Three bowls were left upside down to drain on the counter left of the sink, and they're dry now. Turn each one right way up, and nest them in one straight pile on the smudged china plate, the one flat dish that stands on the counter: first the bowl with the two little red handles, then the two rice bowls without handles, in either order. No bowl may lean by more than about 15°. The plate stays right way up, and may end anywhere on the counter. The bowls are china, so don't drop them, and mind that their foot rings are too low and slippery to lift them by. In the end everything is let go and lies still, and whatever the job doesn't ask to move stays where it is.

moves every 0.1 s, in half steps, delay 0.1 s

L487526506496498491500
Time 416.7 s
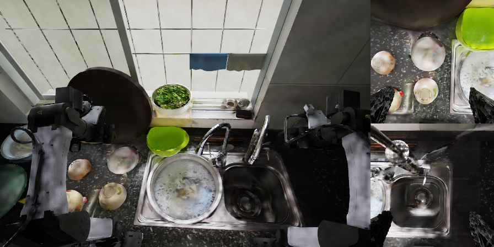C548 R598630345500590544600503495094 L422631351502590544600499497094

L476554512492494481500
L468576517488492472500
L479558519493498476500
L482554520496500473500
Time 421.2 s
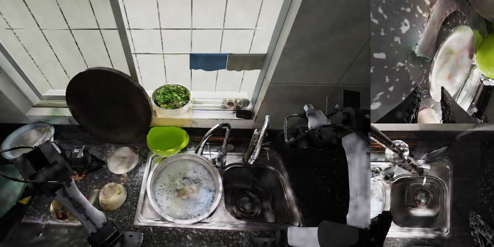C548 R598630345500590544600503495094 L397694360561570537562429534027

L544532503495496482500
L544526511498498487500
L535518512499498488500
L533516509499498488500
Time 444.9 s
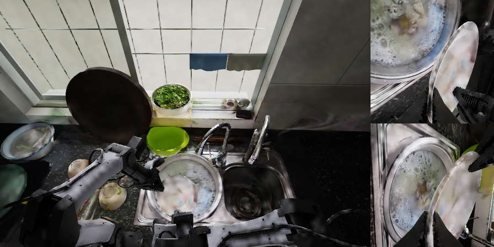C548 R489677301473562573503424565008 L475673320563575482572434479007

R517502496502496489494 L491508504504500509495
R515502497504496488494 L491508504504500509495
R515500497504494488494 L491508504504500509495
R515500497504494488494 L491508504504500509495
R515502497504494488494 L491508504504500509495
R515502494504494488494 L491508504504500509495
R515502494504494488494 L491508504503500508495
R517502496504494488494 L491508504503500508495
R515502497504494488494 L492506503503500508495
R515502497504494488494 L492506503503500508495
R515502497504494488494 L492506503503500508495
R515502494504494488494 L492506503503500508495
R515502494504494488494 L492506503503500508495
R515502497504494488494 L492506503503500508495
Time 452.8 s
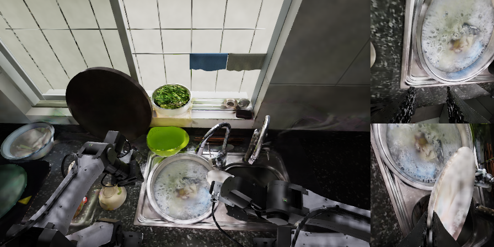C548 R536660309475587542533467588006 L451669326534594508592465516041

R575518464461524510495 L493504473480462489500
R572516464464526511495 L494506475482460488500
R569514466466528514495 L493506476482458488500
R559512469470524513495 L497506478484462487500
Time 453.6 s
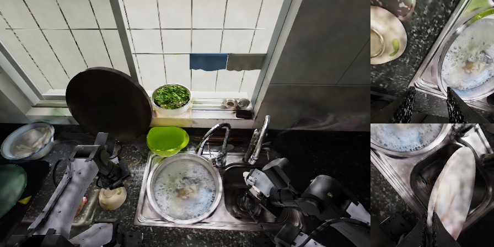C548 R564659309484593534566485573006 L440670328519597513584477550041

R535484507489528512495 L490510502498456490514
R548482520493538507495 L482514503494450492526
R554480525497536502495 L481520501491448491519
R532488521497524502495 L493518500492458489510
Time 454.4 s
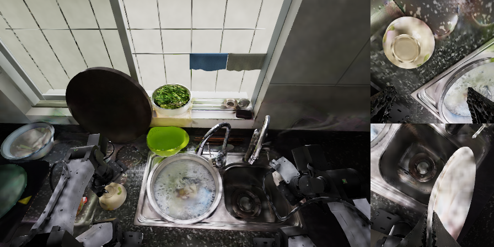C548 R584655315502594533587482546006 L428673329501599514562488578090

R555478561507534500495 L489524498494458487500
R553480561509532499495 L492524499494460487500
R559482563509534499495 L492526499495458489500
R564484563507538500495 L490526500496456491500
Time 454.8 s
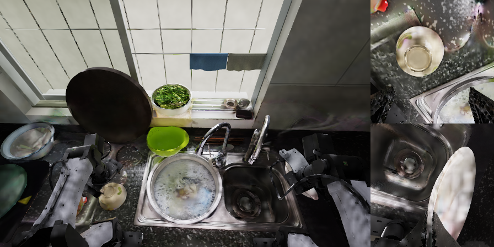C548 R594654320512595528593479531006 L422674329494599511548493588094

R556486556508536501495 L493526497498460490500
R562488557508536501495 L492526499498460490500
R565494557507538500495 L492528499498460490500
R566496556506538501495 L493528500498462490500
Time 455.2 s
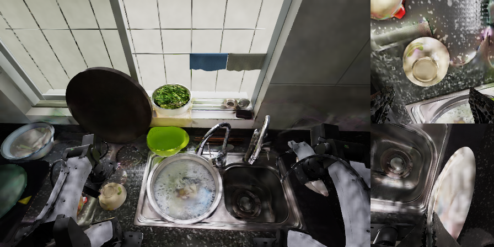C548 R604653325520596521596477517006 L416676329487599508532496595094

R570502558506540501495 L492530499498460490500
R575506558506544501495 L489532498496458491500
R573508556506544501495 L489534495498458490500
R573518556504546502495 L488534496499460491500
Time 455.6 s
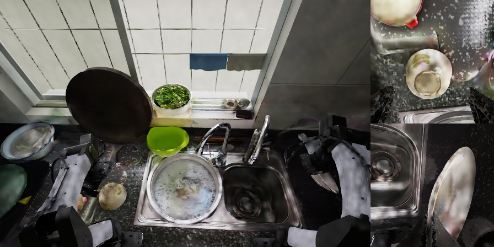C548 R616655331525596512597475503006 L410678330480598504516499599094

R574524553504548502495 L488534496500460493500
R572528550504548502495 L490534497500460493500
R571536548504548502495 L489538495497458492500
R568542548504548502495 L487540495498456494500
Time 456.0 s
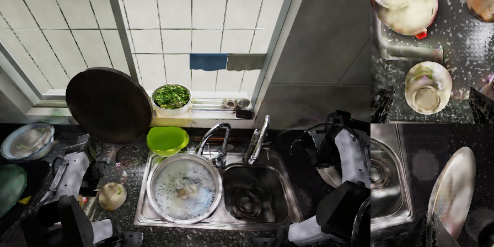C548 R628659337526596502596474487006 L404680330474597499499501600094

R563542544504546502495 L487540495500458493500
R562548542504548502495 L486538498501458494500
R560554541502548503495 L486540498501458494500
R559556539502548503495 L486540498501458494500
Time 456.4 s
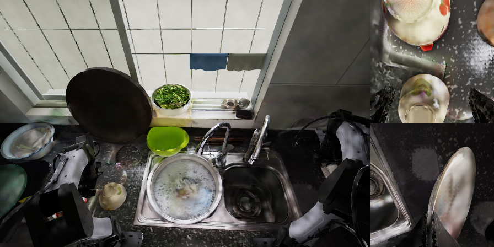C548 R638666342526596493592473472006 L397684330469595492482503598094

R552558529496548505495 L487536502504458495500
R540554516493546507495 L489530505507462495500
R527544508493542507495 L494526509508466494500
R516538499491536509495 L498522511510470493500
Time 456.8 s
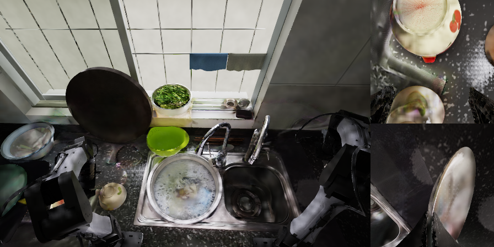C548 R648674348524596486587473458006 L392687329466593484467504594094

R508532494491532509495 L502518513511474492500
R503526493493528507495 L505514514510478490500
R501520494496522505495 L507510510509484491500
R498514494497516502495 L506508505506488491500
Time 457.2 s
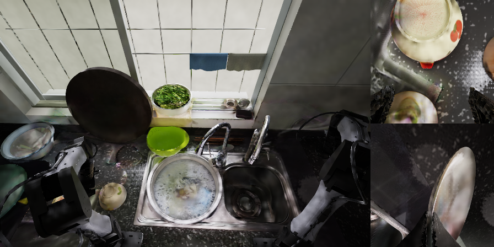C548 R651678349522596482583472452006 L389688330463591483459501591094

R500512497500512500495 L507506500503490493500
R506512501500510497495 L506506498503490493500
R507512507502508496495 L506504498501492494500
R509512509503508498495 L510506500503492493500
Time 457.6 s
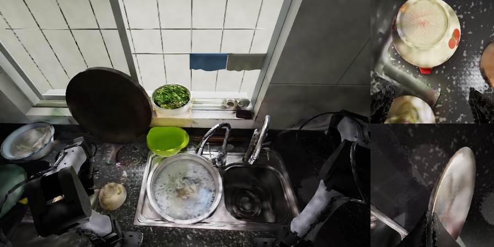C548 R652678349524595482582470451006 L387688329460589481458500591094

R503512508504508499495 L513508501505492489500
R500514507503508500495 L517510503505492487500
R499514506503508500495 L521512505506492484500
R498514504502508503495 L521512505506492484500
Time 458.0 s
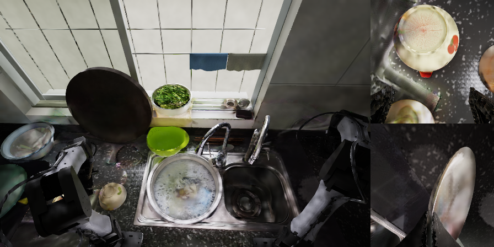C548 R653678350526595482581469451006 L386687329457588480458500591094

R497514502502508503495 L521514505506492484500
R495514503502508503495 L522514504506492484500
R495514503502508503495 L522516504506492484500
R495514503502508503495 L522516504506492484500
R495514503502508503495 L522516504506492484500
R495514503502508503495 L522516504506492484500
R497514502502508503495 L522516504506492484500
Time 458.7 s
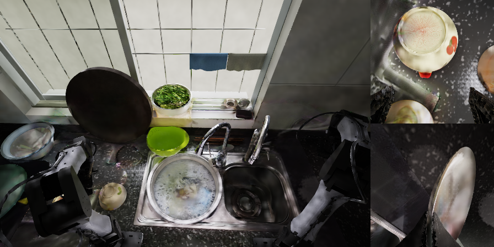C548 R654677350526595482581469451006 L385687329457588480458500591094

R496514501502506503495 L522514504505494482500
R496512501501506504495 L522512504506496484500
R494512499501506504495 L518510502504496485500
R494512499501506504495 L517508500502498486500
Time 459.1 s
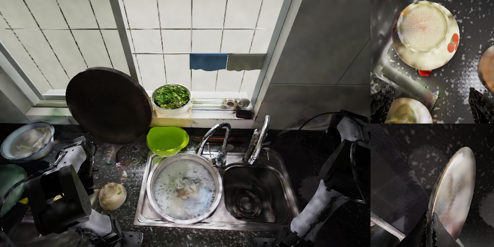C548 R654678350526595483581469450006 L386687329459589480456499590094

R494510499501504504495 L517508500504498488500
R494510499501504504495 L517508500502498489500
R494510499501504504495 L516508499502498489500
R494510499501504504495 L516508499502500489500
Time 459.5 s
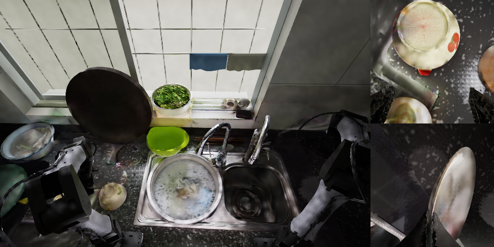C548 R654678350526595483581469450006 L386687329459589480455499589094

R494510499501504504495 L516508499502500489500
R493510500501504504495 L516508499501500487500
R494510499501504504495 L517508500502500489500
R494510499 L517508500502500489500
R494508499 L516508499502500489500
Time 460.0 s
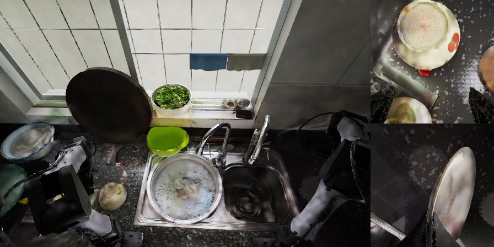C548 R654678350526595483580469449006 L386687329459589480455499589094

R494508499 L516508499502500489500
R494508499 L516508499502500489500
R494508499 L516508499502500489500
R494506499 L516508499502500489500
R496506498 L516506499500500490500
R498504497 L512504496500500493500
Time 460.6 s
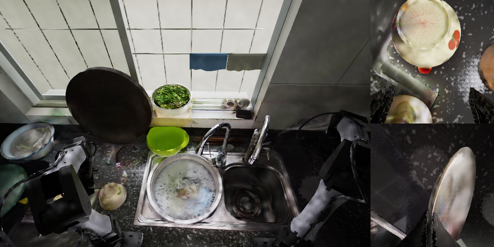C548 R653679351525595483580470449006 L387688330461590481455499589094

R498504497 L509502496
R498504497 L507502495
R498504497 L505502494
R498504497 L505502494
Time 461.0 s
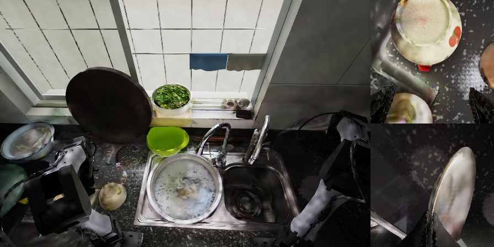C548 R653679351525595483580470448006 L388688330463591482455499589094

R498504497 L505502494
R498504497 L505502494
R498504497 L505500494
R498504497 L505500494
R498502497 L504500495
L504500495
L502500496
L502500496
R509508499496502483495 L500526483499502498482
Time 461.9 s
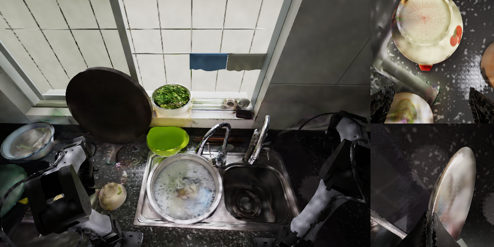C548 R653679350524595483580470448006 L388688330463591482455500589094

R516518499491502467495 L499552471499506496482
R521530495484502453495 L496576463497508495471
R527526500481500442495 L493580476499512496480
R531520505480498436495 L485570496506512501483
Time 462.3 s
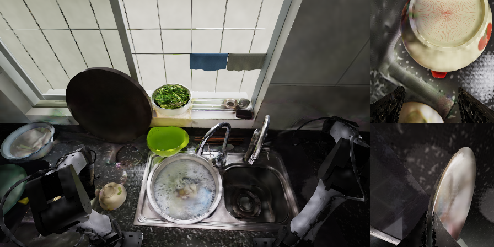C548 R653686348532591475577460450006 L389696323466591477454505589063

R537520504480498433495 L483566504507512503493
R536522499476498431495 L481560508507510503500
R534520496475498432495 L481554511505510504500
R530520498477498436495 L482532520506508505500
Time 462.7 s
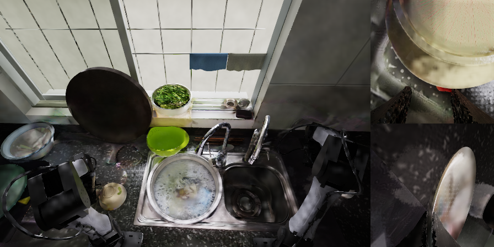C548 R654694347553578467565437458006 L387705322466592479456505590051

R527514500482496439495 L489518515505506504500
R526508502486496449495 L493514515504504502500
R521502502491498460495 L495514511
R519496506495498469495 L497512510
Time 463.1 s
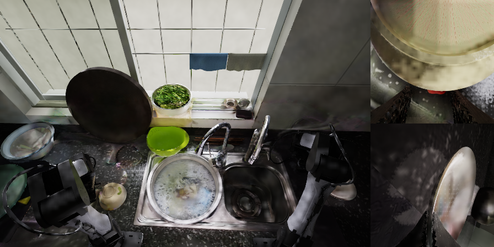C548 R655702346567563461552422465006 L385706323464591481457502590051

R515492504496498476495 L497512510
R510494503495496482495 L497512510
R503496505496496491495 L497512510
R499500508499498498495 L497512510
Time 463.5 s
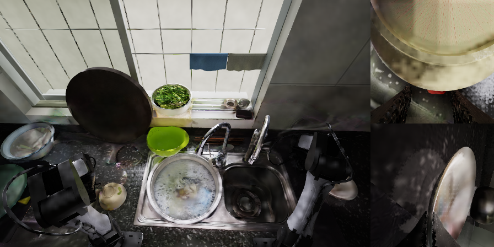C548 R657703347571558461547419464006 L385706323464591481457502590051

R494504512502498506495 L499512508
R490506514502498510495 L497512507
R490506514502498510495 L497512507
R490506514502498510495 L497512507
R489506512502498510495 L497512507
R491506511501498509495 L497512507
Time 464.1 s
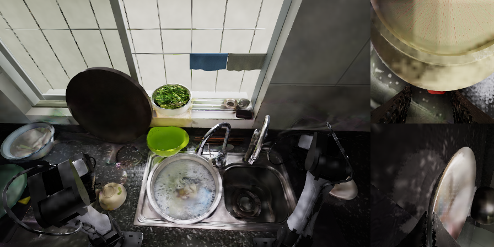C548 R657703347571559461547420463006 L385706323464591481457502590051

R491506511501498509495 L497512507
R491506511501498509495 L497512507
R491506511501498509495 L497512507
R491506511501498509495 L497512507
R491506509501498509495 L497512507
R491506504499498508495 L497512507
R491506501497498507495 L499512508
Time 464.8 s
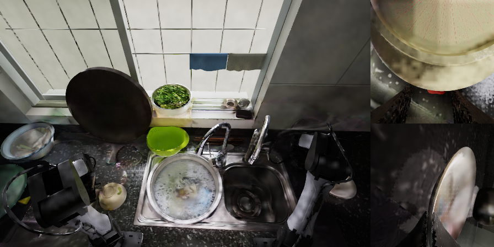C548 R657703348570561463548421462006 L385706323464591481457502590051

R493506500496498505495 L497512507
R493506500 L497512507
R493506500 L497512507
R493506500 L497512507
R493506497 L497512507
R493506497 L497512507
R493506497 L497512507
R493506497 L497512507
R493506497497498502528 L497512507500504500460
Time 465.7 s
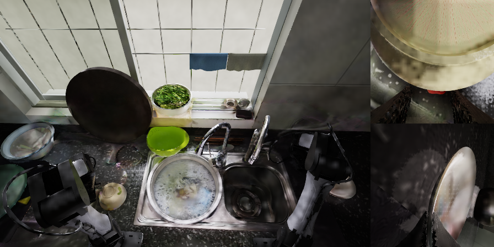C548 R657703349569562463549422461006 L385706323464591481457502590051

R493506497497498502528 L497512507500504500460
R496504498497498502519 L501512504499504498469
R494510499 L502512506502504499476
R493510500 L501512504500504497476
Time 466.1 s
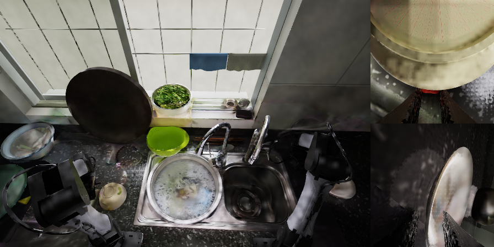C548 R657702348570560462548421463032 L385706324463591481457501590025

R493510500 L501512504500504497476
R494510499 L501512504
R494510499 L502512506
R494510499 L501512504
R493510500 L501512504
R493510500 L502512506
R494510499 L502512506
R494510499 L501512504
R494510499 L501512504
R494510499 L501512504
R493510500 L501512504
R494510499 L501512504
R494510499 L502512506
R494510499 L501512504
R494510499 L501512504500504497518
R494510499 L501512504502504499518
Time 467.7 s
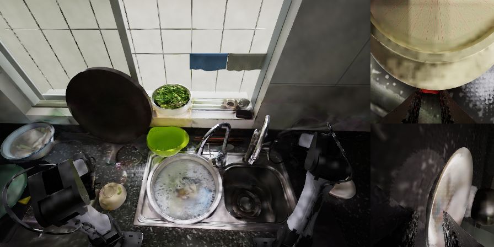C548 R657702348570560462548420463032 L385706324463591481457501590026

R494508499 L502512506500504497516
R494510499 L503512505
R494508499 L503512505
R494508499 L503512505
R494508499 L500494500500502497500
R494508499 L497478495500500497500
R494508499 L496492491
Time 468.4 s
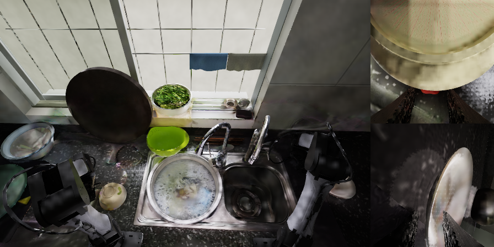C548 R657702348570560462548420464032 L384706324463591481457501590042

R494508499 L496502488
R494508499 L498510490499502498500
R494508499 L499516491
R494508499 L500522493
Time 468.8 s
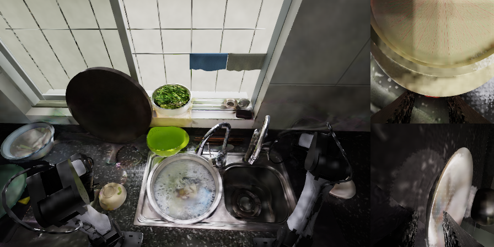C548 R657702348570560462548420464032 L384706323464591480456502590042

R494508499 L500526493
R494508499 L499518496
R494508499 L497510500498502501500
R494508499 L497510500498502501460
